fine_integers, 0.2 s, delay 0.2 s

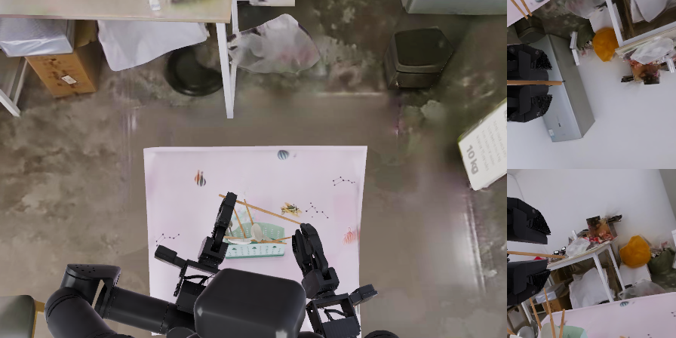R 334 -114 328, 96 26 -10, -18 30 -93, 23. L 405 65 372, 96 -28 5, -13 -26 96, 5. Camera 0 -6 1359, 44 1 -90, 0 -100 -1
33420,-11378,32753,-11682,12708,-7161,2309,40518,6513,37220,14567,7939,12372,543

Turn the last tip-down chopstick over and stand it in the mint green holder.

33522,-11305,33140,-11606,12676,-7138,2406,40621,6416,37523,14497,7964,12298,0
